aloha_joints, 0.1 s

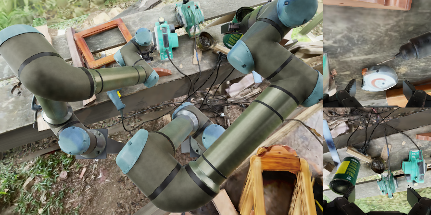R joints 45 -127 111 -96 -70 -41, 379 -360 426, 49 1 -87, -2 100 0, 88. L joints 41 -69 116 -146 -73 -59, 522 25 46, 31 9 -95, -21 98 3, 80. Camera -73 -66 1007, 26 -1 -96, -2 -100 1
[0.710, -1.207, 2.024, -2.541, -1.275, -1.027, 0.92, 0.783, -2.215, 1.932, -1.679, -1.214, -0.718, 1.00]

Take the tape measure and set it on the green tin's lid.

[0.752, -1.217, 1.992, -2.517, -1.360, -0.692, 0.91, 0.783, -2.215, 1.932, -1.679, -1.214, -0.718, 1.00]
